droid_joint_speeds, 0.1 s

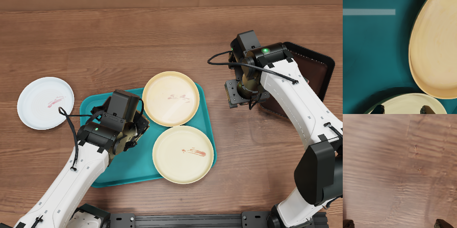R joints 16 104 87 -72 -2 7, 334 -153 130, 4 0 -100, 15 -99 0, 50. L joints -22 72 46 -38 3 -68, 270 132 117, 40 -23 -89, 62 -64 44, 24. Camera 27 41 900, 33 0 -94, -2 -100 -1

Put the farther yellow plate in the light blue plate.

[0.00, 0.00, 0.00, 0.00, 0.00, 0.00, 0.47, -0.01, 0.16, -0.07, 0.28, 0.01, 0.01, 0.74]
